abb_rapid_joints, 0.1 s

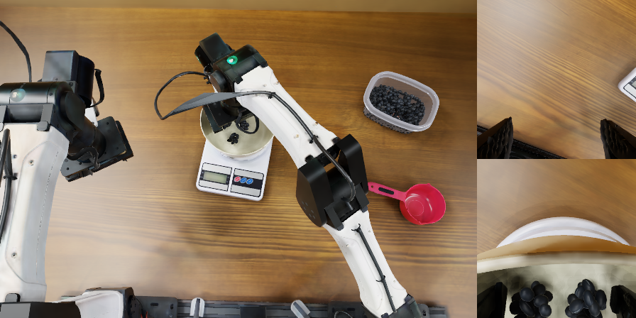R joints 36 147 136 -73 1 9, 424 51 59, 11 6 -99, 46 -89 0, 68. L joints 3 86 83 -84 -2 -24, 262 269 213, 6 3 -100, 44 -90 0, 60. Camera 53 28 862, 32 1 -95, 2 -100 0
T_ROB_R: MoveAbsJ [36.5,147.2,136.2,-73.0,1.4,8.5], vmax, fine, tool0;
T_ROB_R: g_MoveTo 67.6;
T_ROB_L: MoveAbsJ [3.1,86.0,83.1,-84.2,-2.4,-23.6], vmax, fine, tool0;
T_ROB_L: g_MoveTo 59.9;

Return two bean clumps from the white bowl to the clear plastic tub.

T_ROB_R: g_MoveTo 59.1;
T_ROB_L: g_MoveTo 60.2;
